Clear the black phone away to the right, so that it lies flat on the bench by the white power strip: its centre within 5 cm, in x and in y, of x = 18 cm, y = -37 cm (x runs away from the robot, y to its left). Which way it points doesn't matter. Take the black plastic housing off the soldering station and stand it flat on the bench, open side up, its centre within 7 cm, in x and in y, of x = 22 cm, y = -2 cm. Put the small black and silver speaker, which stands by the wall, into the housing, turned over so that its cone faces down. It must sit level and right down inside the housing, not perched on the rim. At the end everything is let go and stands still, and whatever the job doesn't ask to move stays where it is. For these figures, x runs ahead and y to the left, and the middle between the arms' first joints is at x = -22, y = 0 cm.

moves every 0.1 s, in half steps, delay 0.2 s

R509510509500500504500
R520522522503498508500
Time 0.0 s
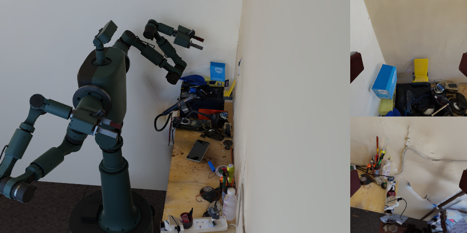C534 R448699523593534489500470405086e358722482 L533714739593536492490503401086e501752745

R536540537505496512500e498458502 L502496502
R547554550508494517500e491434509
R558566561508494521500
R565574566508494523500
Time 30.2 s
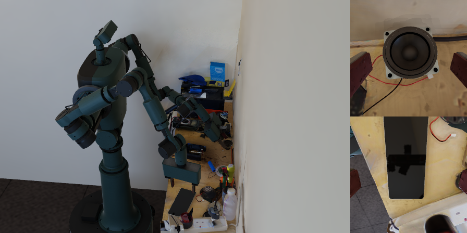C534 R505795551506599513593499464085e463661549 L563813651560579490484500401070e479776716

hold
hold
hold
hold
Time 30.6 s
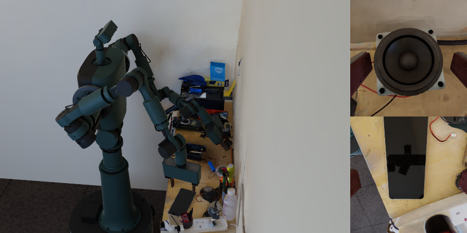C534 R505795551506599513593499464085e463661549 L564814650560579489484499401070e479776715

L500500500500500500465
L500500500500500500465
L500500500500500500479
L500500500500500500486
L500500500500500500486
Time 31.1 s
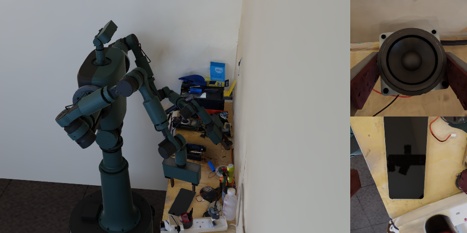C534 R505795551506599513593499464085e463661549 L564814650560579489483499401050e479776715

L500500500500500500486
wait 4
R505496508506512501470 L494482501
R507492513513522505470 L486464501
R512486523523540508484 L472440485482502504490
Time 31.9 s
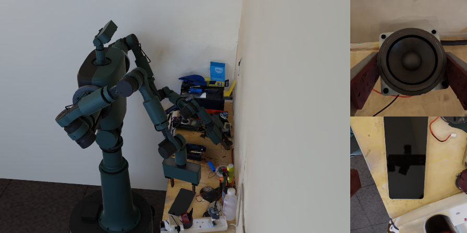C534 R505795552505599514592501461071e463661547 L564813650560579490484500401050e478776715

R517482530531556509500 L463424467463506508490
R522478536537568512500 L459426450443508512490
R524474540542574516500 L460436438429510515490
R526472542544574520500 L457440432425512517490
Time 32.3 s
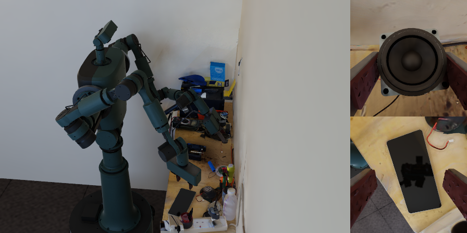C534 R508792558508594533568519430056e463662542 L558796643556576466480473406050e476779716

R526472542547574524500 L457440432425512517490
R524472542549570529500 L459438434425510517490
R524472542549566533500 L459436434425510517490
R524472540550560539500 L458442436427512517490
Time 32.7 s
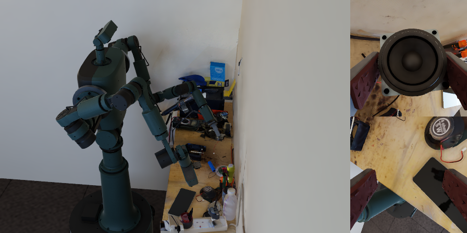C534 R514786567517581557516554418056e464665532 L549783629543551425480425437050e467786717

R524472540552558541500 L460442440429510515490
R526474542555554545500 L467448447439508514490
R526474542557548551500 L472458457449508513490
R522474540558542555500 L481472472465506509490
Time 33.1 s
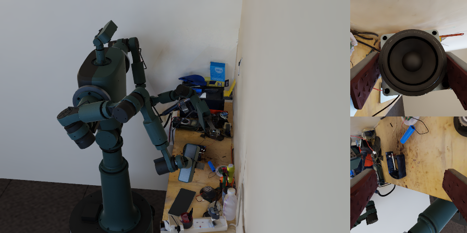C534 R519780577524560576462578450056e466672525 L540770616532511406486402484050e458790716

R524472540558538555500 L488482481477504506490
R524472540558532559500 L493490491488502503490e491500489
R524474540558526561500 Le493498491
R524474538556520557500
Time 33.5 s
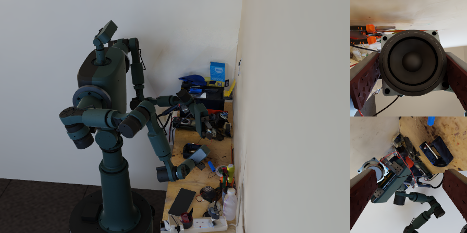C534 R524773586528535589422562500056e471682520 L537766611529494404491400504050e455791715

R520478536556516557500
R517482530547514550500e517554486
R514484525538510540500e511542489
R512488517529506527500
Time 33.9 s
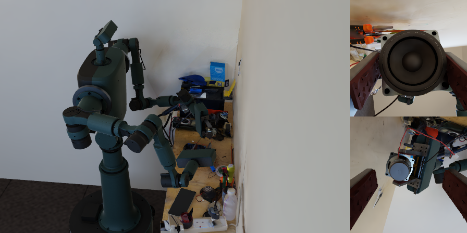C534 R529768594532510594406518530056e476694518 L537766611529493404491401504050e454791714

R507494511518504516500
R503496506509502509500
hold
hold
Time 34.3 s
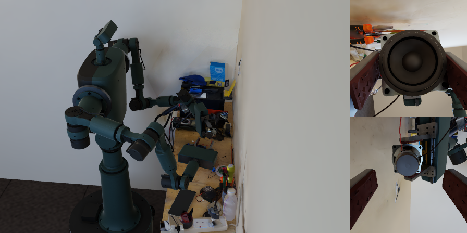C534 R531766596534501594406499534056e477699517 L537766611529493404491401504050e454791714

hold
R508500515
R515498531
R521498546
R524498558
